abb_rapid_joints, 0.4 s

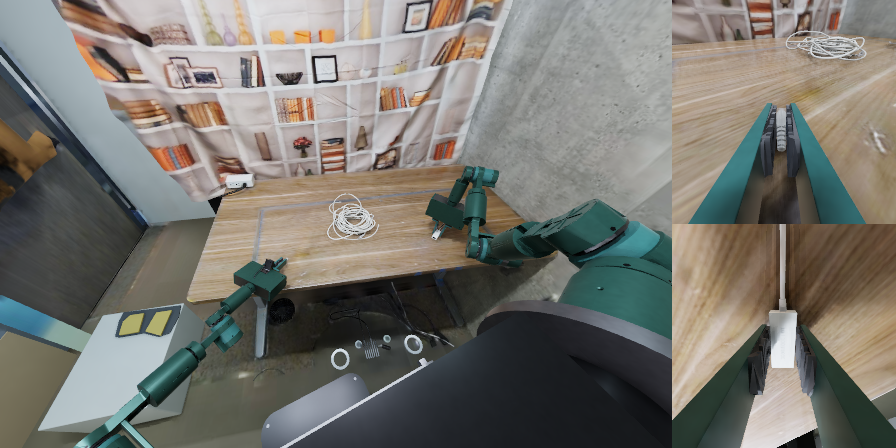R joints -76 57 145 -72 7 107 19, 472 -707 26, 1 -1 -100, -89 -46 0, 21. L joints 53 102 -51 -33 24 -1 -40, 587 -40 24, 62 -71 -34, -75 -66 0, 9. Torso joints 13. Base. Head -24 45. Camera 53 -31 726, 65 -29 -71, -40 -92 0
T_ROB_R: MoveAbsJ [-75.8,56.8,145.2,-72.3,6.7,107.4,19.0], vmax, fine, tool0;
T_ROB_R: g_MoveTo 21.5;
T_ROB_L: MoveAbsJ [52.9,102.1,-50.6,-32.6,23.7,-1.2,-39.7], vmax, fine, tool0;
T_ROB_L: g_MoveTo 8.8;
Set_torso [13.1];
Set_base [0.0,0.0,0.0];
Set_head [-23.9,44.9];

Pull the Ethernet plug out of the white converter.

T_ROB_R: g_MoveTo 42.2;
T_ROB_L: g_MoveTo 34.4;
Set_base [0.0,-0.1,0.0];
